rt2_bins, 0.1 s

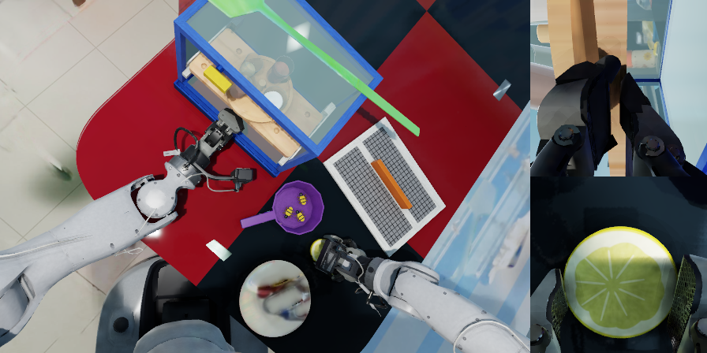R 188 -339 17, 24 48 -85, 89 -46 0, 63. L 507 -99 117, 74 -67 0, 0 0 -100, 0. Camera 297 3 846, 10 -22 -97, -2 -97 22

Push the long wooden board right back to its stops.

0 128 128 128 128 128 128 153 129 126 128 128 128 128 255
